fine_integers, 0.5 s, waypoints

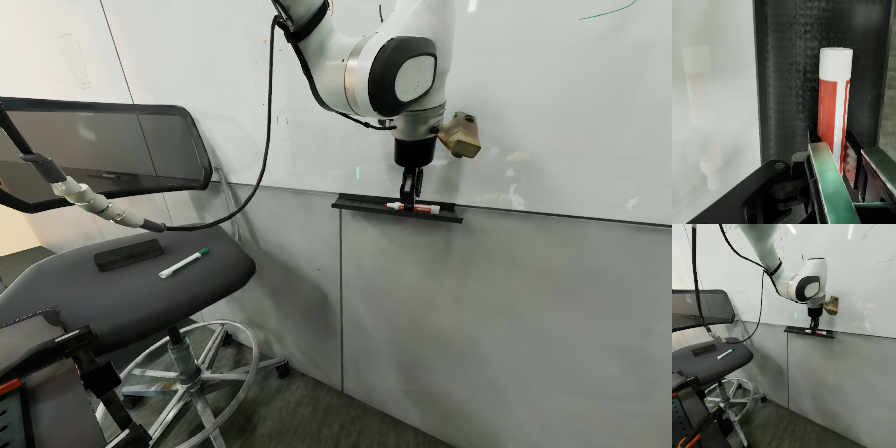R 739 -171 149, 35 8 -94, -92 -19 -35, 18. Camera 249 -316 302, 75 55 -38, 59 -81 -2
73940,-17083,14887,-21992,17972,-3238,1816

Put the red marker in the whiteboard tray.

74128,-17343,14988,-22035,17965,-3326,0
